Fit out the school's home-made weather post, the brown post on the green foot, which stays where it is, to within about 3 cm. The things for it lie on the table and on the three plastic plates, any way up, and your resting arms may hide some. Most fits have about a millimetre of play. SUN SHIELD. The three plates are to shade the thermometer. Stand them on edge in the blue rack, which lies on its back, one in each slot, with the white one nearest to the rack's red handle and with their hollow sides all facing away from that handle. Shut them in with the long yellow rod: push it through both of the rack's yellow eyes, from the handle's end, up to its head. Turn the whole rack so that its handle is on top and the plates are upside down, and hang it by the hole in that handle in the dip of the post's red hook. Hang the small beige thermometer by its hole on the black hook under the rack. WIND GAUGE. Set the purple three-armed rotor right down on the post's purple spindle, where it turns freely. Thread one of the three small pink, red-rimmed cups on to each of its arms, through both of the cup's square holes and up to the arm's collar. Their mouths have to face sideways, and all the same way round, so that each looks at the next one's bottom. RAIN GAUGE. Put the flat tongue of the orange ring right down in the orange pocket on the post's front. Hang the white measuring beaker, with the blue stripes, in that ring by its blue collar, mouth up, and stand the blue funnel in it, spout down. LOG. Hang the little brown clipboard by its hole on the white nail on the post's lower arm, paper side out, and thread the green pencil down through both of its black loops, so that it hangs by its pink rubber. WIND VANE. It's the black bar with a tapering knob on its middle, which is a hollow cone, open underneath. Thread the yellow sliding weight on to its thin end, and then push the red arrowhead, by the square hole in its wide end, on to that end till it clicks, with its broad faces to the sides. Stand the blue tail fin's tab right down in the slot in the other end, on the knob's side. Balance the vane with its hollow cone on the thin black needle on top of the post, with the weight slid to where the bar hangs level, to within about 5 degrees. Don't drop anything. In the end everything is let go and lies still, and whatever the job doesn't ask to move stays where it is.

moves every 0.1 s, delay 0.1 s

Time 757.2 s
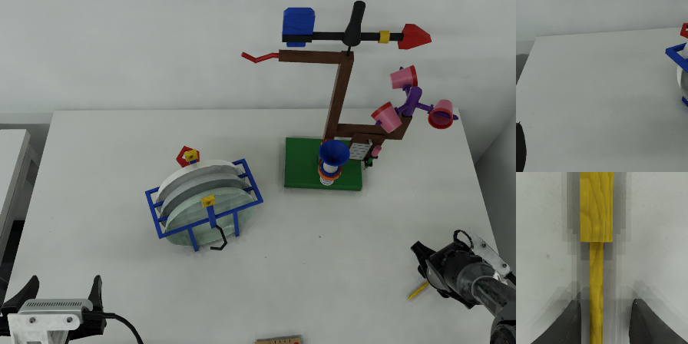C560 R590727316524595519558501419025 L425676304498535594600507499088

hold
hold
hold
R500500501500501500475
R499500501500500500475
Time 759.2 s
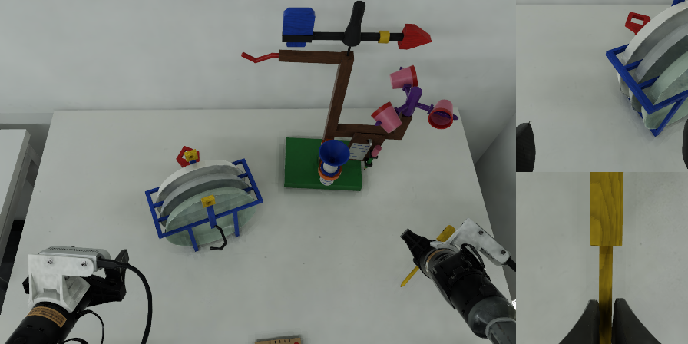C560 R578708322515588546572522434006 L439671314518554582598490485076

R464472518521481504495 L536494520487509490487
R462471518521481505495 L537493520487509489491
R461470517521481506495 L539492520488509489487
R460469516521481506495 L540492520488510489490
R469475513517485504495 L530493512491508492495
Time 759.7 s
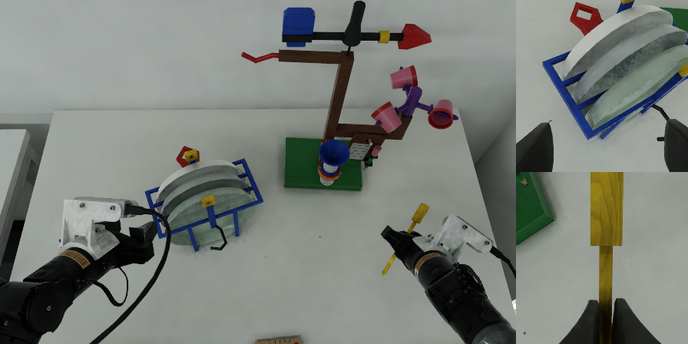C560 R566699327499575566582539458006 L453668324533565569594476477056

R468474512517486505495 L530493511492508492490
R464472512518485507495 L534491511493509492491
R468475510515487507495 L529492508494508492495
R464475510515486508495 L531491508495509492493
R461475510516485508495 L535489510494511491493
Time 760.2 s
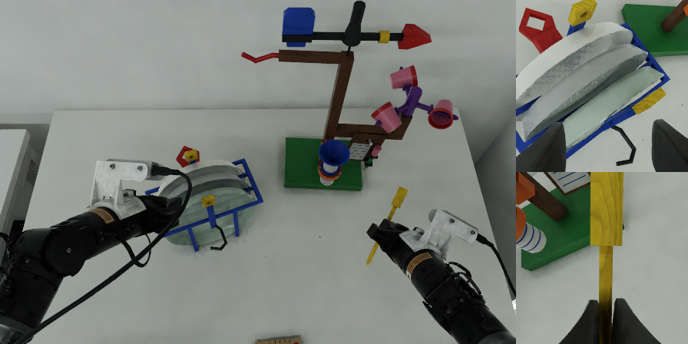C560 R557693331484563576585548478006 L464667333543568559590467472043

R467478508514487508495 L530489506495509492500
R465473509515487510495 L532488505496510492500
R463468510516487512495 L535487505496511492500
R464468509515487511495 L532487502496510492500
R461465509515487514495 L535487502495511490500
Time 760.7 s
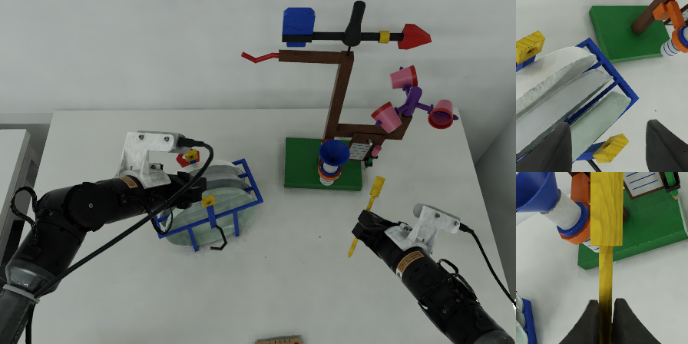C560 R546687334469551580582557496006 L475665341552568551585461464038

R457461509515487518495 L538486502494511489500
R463463509513489517495 L534485498495510489500
R462464509511490521495 L536485497494511488500
R460464509508491525495 L540484497493512487500
R458465508506491529495 L544484497492513485500
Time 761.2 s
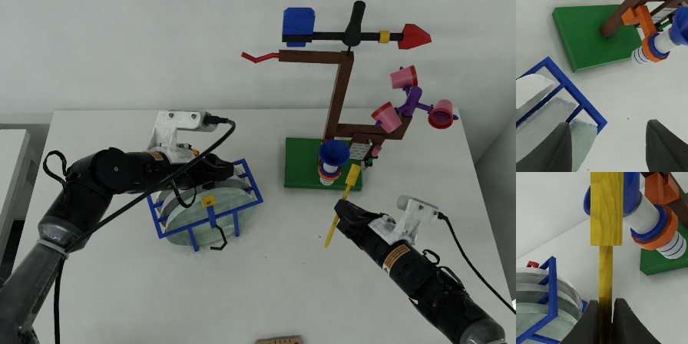C560 R534681336453538580572569510006 L487666348562567541578453459038

R458465507504492530495 L545483496491513484500
R461465507502493531495 L541482493490512483500
R464466507501494531495 L538481490490512483500
R475468506503496524495 L526477485493509486500
R477468505503496524495 L519475484493508486500
